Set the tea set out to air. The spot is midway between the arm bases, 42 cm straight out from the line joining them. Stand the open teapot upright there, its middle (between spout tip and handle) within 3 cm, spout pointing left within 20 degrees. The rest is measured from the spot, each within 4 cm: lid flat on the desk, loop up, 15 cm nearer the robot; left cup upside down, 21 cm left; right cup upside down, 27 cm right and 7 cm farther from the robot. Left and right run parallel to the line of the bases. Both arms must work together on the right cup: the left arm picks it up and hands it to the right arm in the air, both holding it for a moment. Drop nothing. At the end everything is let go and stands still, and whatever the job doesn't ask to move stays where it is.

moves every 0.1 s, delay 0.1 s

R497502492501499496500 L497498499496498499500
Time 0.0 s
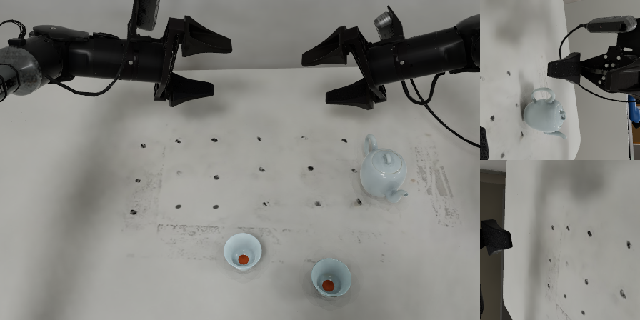C556 R527623373414547520549587508100 L489614370595528515530406486100

R494505483502498493500 L495497497491496498500
R487508467506494486500 L489493495483493496500
R483508457510490481500 L485486493477490495500
R479510447515485477493 L481480492471487492492
R477512441519481474493 L479478490468485491492
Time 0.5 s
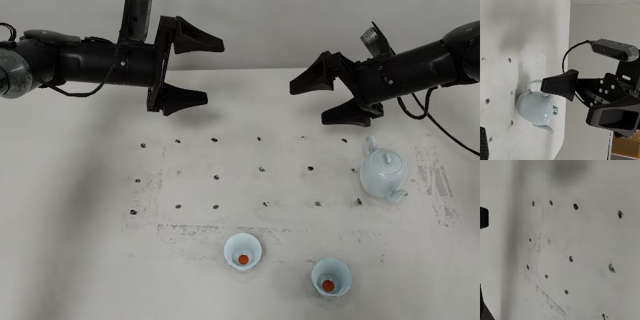C556 R522627361421559516561578515098 L485614368594529516528404508098

R478514440521478475493 L478478489466484489492
R479514442523476476500 L477477489465483488495
R481513446523474479500 L477477490465483487494
R482512449524473480500 L477477490465483487500
R482511451523472482495 L477477489465483486494
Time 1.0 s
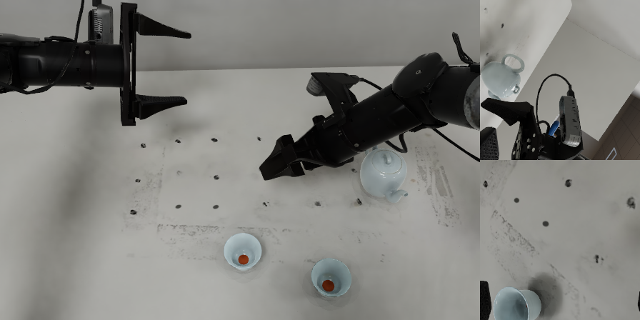C556 R511633335440579510570546555091 L476607363593527524509419557087

R483510453523471484495 L477477489466483486495
R484509458523471487495 L476477489466483485493
R485508461522472488500 L476477489466482484495
R488506469518476491500 L476478488467482483494
R491504476515481494500 L477479488468483482500
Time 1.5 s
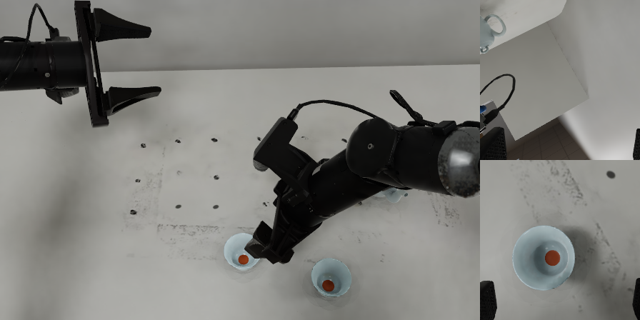C556 R503639313452587511546514588084 L466600358591526534480457588077

R495501486511487496500 L480481490473485484495
R496499493508492498500 L483483492477487486500
R498497499506495499500 L489486494484491489500
R499496501504498500500 L493488496490493492500
R500496503503499500500 L496491498495496495500
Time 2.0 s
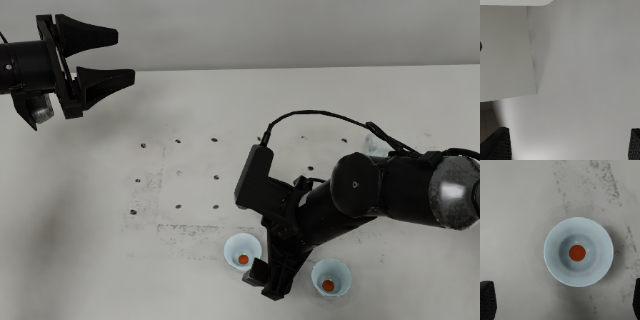C556 R501641307455589512532503595084 L459595355588524542459493591072

R501496503 L498493498498498497500
R500496503 L499494499
R500496503 L500495499
R500497502 L500495499
R500498501 L500495499
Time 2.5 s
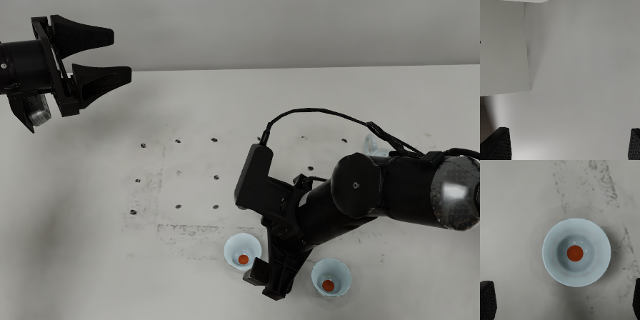C556 R501640308455588514531501595084 L458594355587523543457496590072

L500495499
L500496500
hold
hold
hold
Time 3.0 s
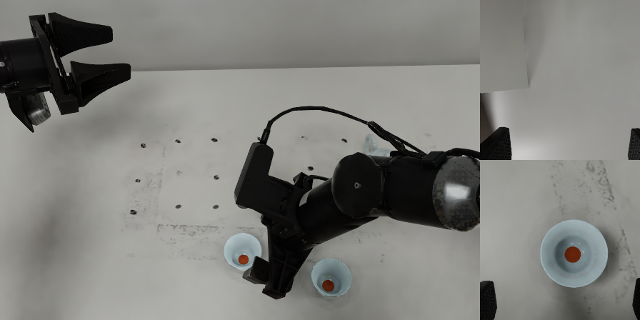C556 R501640308455588514531501595084 L458593355587523544456497590072

hold
R497506503
R494512506
R489522510
R484529513
R482529512
R483527510
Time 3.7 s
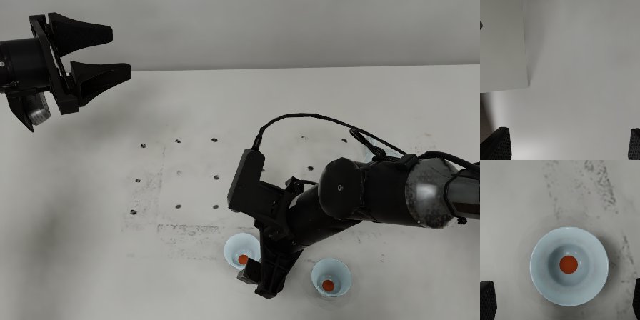C556 R498646310456589514531500595084 L458593355587522544456497590072

R486521507
R489516506
R493509504
R495505503
R497503502
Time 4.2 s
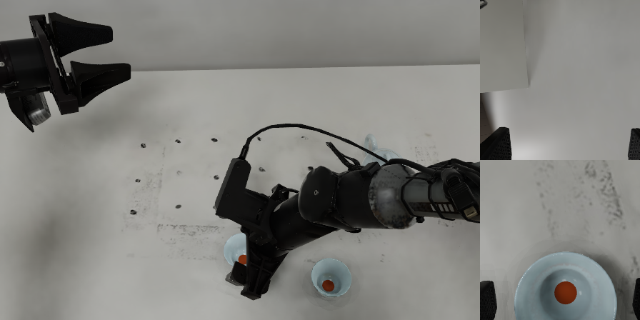C556 R495653312455588514531500595084 L458593355587522544456497590072

R497502502
R497502502
R497502502
R498502501
hold
